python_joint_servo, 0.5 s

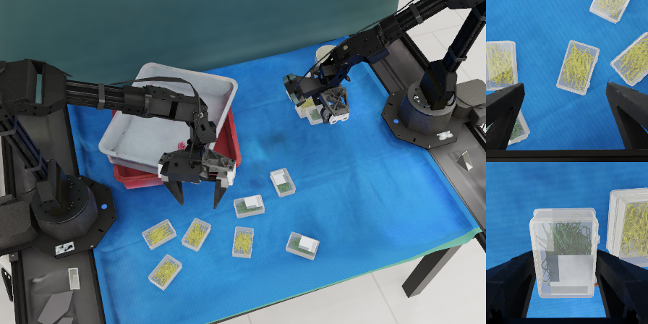R joints -10 -6 43 -7 50 -6, 70 -200 68, 11 3 -99, 99 1 11, 41. L joints -8 -3 26 -27 76 118, -128 186 149, -41 18 -89, 45 89 -3, 66. Camera -646 269 1039, 54 -19 -82, -32 -95 1
right.servo_j([-0.177, -0.097, 0.748, -0.130, 0.878, -0.109])
right.gripper.move(0.041)
left.servo_j([-0.131, -0.052, 0.455, -0.466, 1.326, 2.067])
left.gripper.move(0.066)

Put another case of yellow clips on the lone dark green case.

right.servo_j([-0.182, -0.079, 0.755, -0.129, 0.873, -0.116])
right.gripper.move(0.031)
left.servo_j([-0.455, 0.012, 0.670, -0.469, 1.170, 2.278])
left.gripper.move(0.067)
